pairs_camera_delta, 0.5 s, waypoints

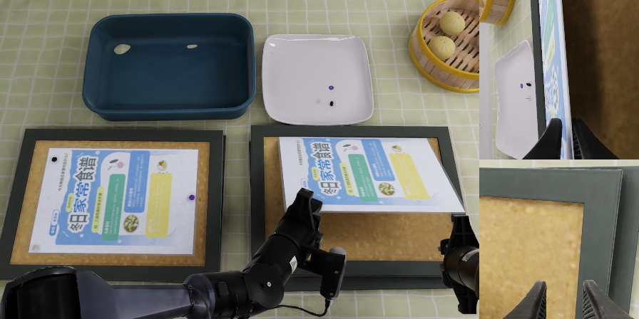R 347 162 773, 10 7 99, 5 100 -7, 21. L 125 81 778, 48 -42 77, -10 85 52, 5. Camera 866, 0 -41 -91

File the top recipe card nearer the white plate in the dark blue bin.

R: position x=+0 y=+6 z=+4 rotation rx=-0.8 ry=+0.2 rz=-0.4 grip=-1 | L: position x=-3 y=-14 z=-10 rotation rx=+0.4 ry=+2.7 rz=-2.7 grip=-5
